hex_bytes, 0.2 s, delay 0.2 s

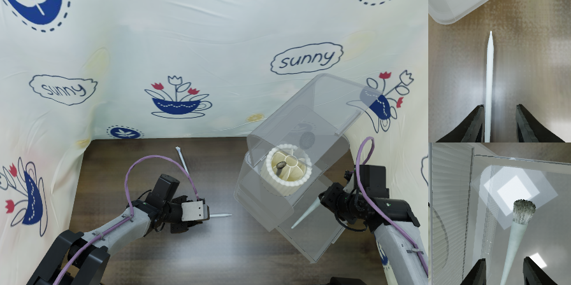R 343 784 207, -13 93 35, 78 32 -54, 29. L -35 884 175, 67 74 3, 7 -2 -100, 26. Camera 938, 2 89 45, 100 -2 0

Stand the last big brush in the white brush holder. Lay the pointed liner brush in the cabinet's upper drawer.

80580E8387A27A7872A9E800800800800800800B68
